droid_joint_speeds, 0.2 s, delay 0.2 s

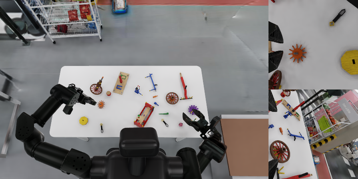R joints 18 -1 -45 -125 -14 49 69, 362 -335 163, 81 54 -24, 39 -80 -46, 94. L joints -81 71 -87 -101 -105 -63 26, 420 302 126, 9 -41 -91, 61 75 -27, 18. Camera 29 1 1346, 37 1 -93, 1 -100 -1

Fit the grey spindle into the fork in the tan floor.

[0.00, 0.00, 0.00, 0.00, 0.00, 0.00, 0.00, 0.00, 0.06, -0.08, 0.03, 0.11, 0.19, -0.07, -0.27, 0.81]
